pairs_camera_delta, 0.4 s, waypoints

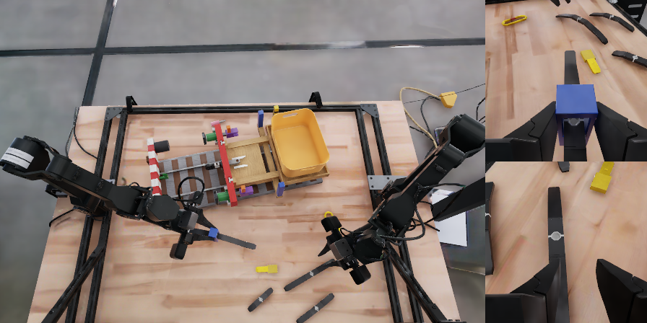R 233 278 921, -62 57 54, -41 -82 40, 25. L -88 201 910, 85 40 35, -24 88 -40, 25. Camera 1017, -1 -43 -90

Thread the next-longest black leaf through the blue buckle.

R: position x=+17 y=+4 z=+3 rotation rx=+0.0 ry=-1.4 rz=-1.9 grip=+1 | L: position x=+0 y=+0 z=+0 rotation rx=-0.3 ry=+0.3 rz=+0.4 grip=-25
